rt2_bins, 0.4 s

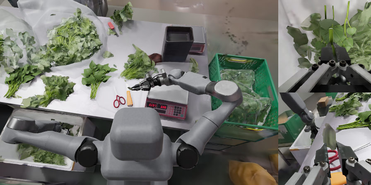R 431 43 170, -18 95 -27, 98 15 -15, 17. L 194 635 -249, 4 17 -98, -96 27 1, 4. Camera -86 -6 1095, 47 1 -88, 2 -100 0

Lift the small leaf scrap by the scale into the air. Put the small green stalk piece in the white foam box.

0 128 128 128 128 128 128 215 128 130 82 128 128 128 255
